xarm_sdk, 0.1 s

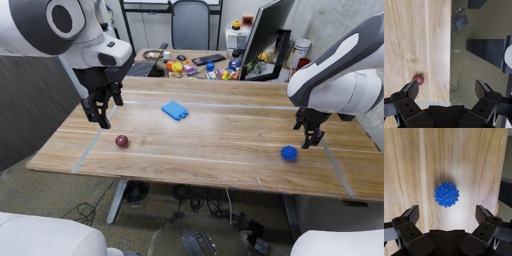R 448 -351 132, 0 0 -100, -100 0 0, 85. L 328 247 316, 0 1 -100, -100 0 0, 85. Camera -14 -3 641, 68 7 -73, 9 -100 -2
right.set_servo_cartesian([448.4, -350.9, 131.5, 179.8, 0.2, -90.1])
right.set_gripper_position(848)
left.set_servo_cartesian([327.8, 247.3, 315.8, 179.9, 0.6, -90.3])
left.set_gripper_position(850)

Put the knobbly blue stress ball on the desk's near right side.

finish()
